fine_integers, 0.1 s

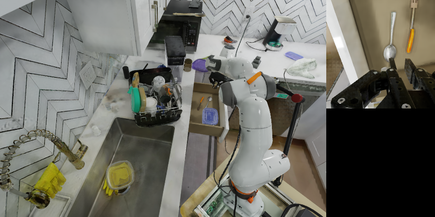R 543 -471 -10, 5 0 -100, 90 44 4, 21. Camera 51 477 872, 50 -42 -76, -64 -76 0
54340,-47110,-1015,16379,26355,372,2053

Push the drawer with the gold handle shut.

46773,-48166,-249,15113,27076,1410,818
